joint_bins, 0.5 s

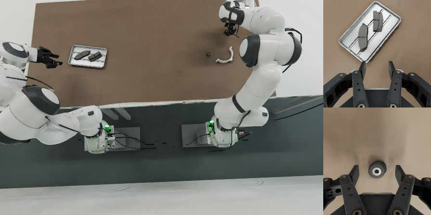R joints -15 21 6 -111 -3 133 -99, 613 -489 29, 0 0 -100, 100 6 0, 68. L joints 14 -19 19 -143 -28 118 112, 388 570 148, 24 -44 -86, -88 -47 0, 50. Camera -177 -17 1162, 24 0 -97, -5 -100 -1

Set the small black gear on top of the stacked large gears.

136 97 130 98 133 126 135 255 128 128 128 128 128 128 128 145
